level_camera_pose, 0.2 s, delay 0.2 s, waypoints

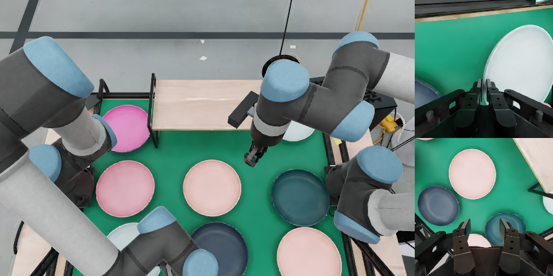R 135 710 292, -1 100 -8, 60 7 80, 46. L -124 949 45, -40 91 8, -89 -41 19, 6. Camera 1018, 1 90 43, 100 -1 0
R534678323499600492560507580046 L469737261460591508411459519006

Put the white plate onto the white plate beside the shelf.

R512697328492595469530532590034 L496720272467591524426459554000
